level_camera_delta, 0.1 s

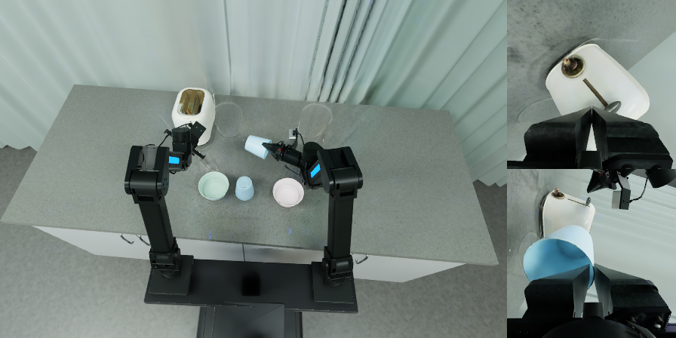R 48 881 593, -86 6 50, -19 -96 -20, 4. L -262 932 659, -11 60 79, -75 -58 33, 0. Camera 1072, 0 87 49, 100 0 0

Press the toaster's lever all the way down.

R500500500500500500496 L496482507504494478500
